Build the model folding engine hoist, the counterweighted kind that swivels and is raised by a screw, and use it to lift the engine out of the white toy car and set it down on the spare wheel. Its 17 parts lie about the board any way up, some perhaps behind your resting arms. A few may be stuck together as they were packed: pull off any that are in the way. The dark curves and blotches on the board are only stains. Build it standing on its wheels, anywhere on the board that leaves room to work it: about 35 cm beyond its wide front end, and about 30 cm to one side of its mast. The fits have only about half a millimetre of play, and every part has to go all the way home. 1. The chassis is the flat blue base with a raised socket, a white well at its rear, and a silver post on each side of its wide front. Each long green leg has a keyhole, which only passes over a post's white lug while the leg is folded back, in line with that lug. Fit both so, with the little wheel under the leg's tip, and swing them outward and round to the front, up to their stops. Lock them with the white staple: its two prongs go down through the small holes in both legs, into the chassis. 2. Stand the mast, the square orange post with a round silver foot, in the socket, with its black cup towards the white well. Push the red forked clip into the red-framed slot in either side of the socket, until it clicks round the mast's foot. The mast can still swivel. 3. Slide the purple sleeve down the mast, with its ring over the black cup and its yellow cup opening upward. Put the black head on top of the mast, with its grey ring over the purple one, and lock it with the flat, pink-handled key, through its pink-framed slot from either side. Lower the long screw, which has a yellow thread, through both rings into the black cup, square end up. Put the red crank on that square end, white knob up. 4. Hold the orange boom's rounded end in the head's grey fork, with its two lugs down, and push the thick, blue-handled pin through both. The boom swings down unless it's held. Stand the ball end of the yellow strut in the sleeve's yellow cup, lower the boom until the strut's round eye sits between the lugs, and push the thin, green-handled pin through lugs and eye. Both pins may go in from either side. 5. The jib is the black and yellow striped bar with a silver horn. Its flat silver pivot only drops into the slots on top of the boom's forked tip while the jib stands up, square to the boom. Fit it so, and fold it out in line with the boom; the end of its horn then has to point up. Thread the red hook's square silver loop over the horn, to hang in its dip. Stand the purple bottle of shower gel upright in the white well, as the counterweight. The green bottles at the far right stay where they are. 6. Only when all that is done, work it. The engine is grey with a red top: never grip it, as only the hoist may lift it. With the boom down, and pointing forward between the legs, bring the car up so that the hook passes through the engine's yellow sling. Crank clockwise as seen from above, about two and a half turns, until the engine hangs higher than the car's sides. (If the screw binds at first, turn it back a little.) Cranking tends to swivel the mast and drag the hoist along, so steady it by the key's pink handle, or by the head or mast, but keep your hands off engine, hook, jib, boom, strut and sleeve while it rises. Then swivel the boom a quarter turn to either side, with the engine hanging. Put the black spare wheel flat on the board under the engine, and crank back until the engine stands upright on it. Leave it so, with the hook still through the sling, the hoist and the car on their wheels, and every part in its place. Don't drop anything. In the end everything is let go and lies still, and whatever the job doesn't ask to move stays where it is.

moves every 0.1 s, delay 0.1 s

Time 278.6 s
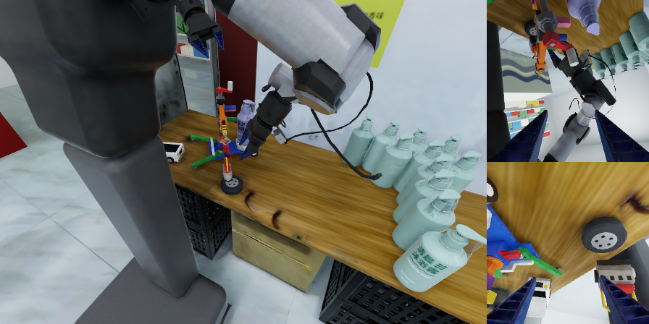C540 R500617401455589506503508400080e540526340 L478548454548561437587477544059e413498446

hold
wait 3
R503490507501504504464 L494514493500502499500
R506481514503508507464 L488527487500505497500
R513468524504514509478 L483532495504502496500
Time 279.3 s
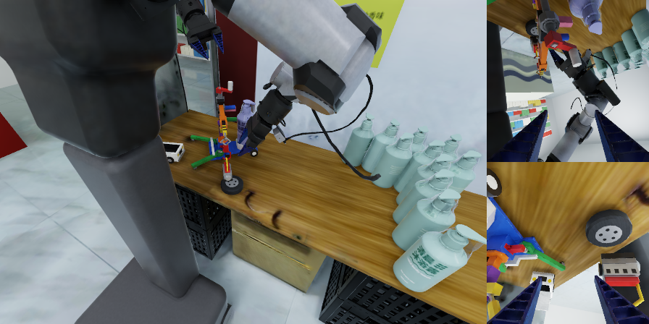C540 R500613405451586511497511401048e541525339 L476553452547560435588475541059e408502447

R512458530504518512500 L483527505508499495500
R509451534501519510500 L489515505506499496500
R504449533498517508500 L497505499
R491447531494511502500
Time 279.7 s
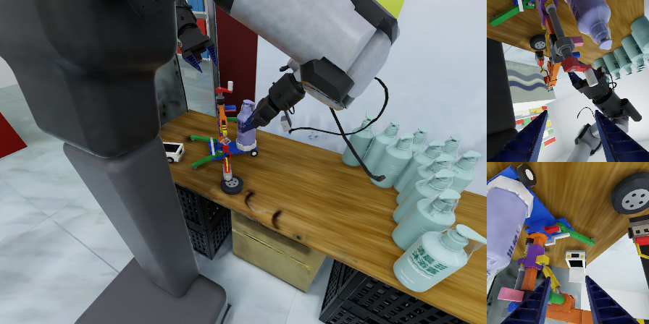C540 R502591419443578525467506406044e544520340 L472560453551562440586468539059e396510448

R484449527488508497500e507483528
R482447528490504498500e503485535
R486446533494503500500
R500451537503503506500 Le499494502
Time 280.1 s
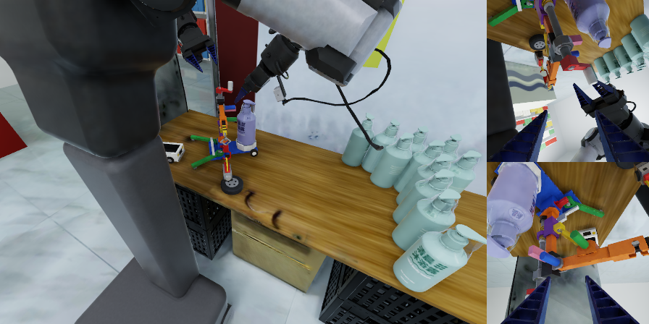C540 R496573429446582519460495409044e545516348 L472560453551562440586468540059e396510448

R510457540511504512500 Le499494502
R508482531508505510500 L498501501
R496499523505503506500
R494504511502501503500
